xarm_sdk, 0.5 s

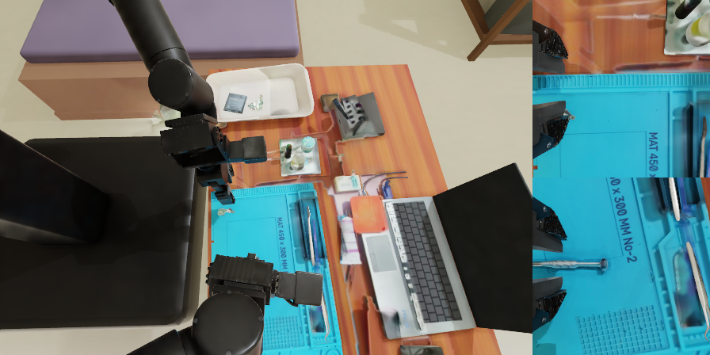R 301 -188 61, 0 0 -100, -16 -99 0, 29. L 247 46 68, 16 1 -99, 6 -100 0, 33. Camera 335 -202 714, 1 39 -92, 100 -3 0
right.set_servo_cartesian([300.6, -187.8, 61.2, 179.8, -0.3, -9.3])
right.set_gripper_position(301)
left.set_servo_cartesian([247.4, 46.2, 67.9, 179.8, -9.0, 3.4])
left.set_gripper_position(339)

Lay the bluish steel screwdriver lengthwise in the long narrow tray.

right.set_servo_cartesian([300.2, -187.5, 61.2, 179.8, -0.3, -9.3])
right.set_gripper_position(316)
left.set_servo_cartesian([232.3, 18.3, 62.3, 180.0, -1.3, 4.4])
left.set_gripper_position(352)
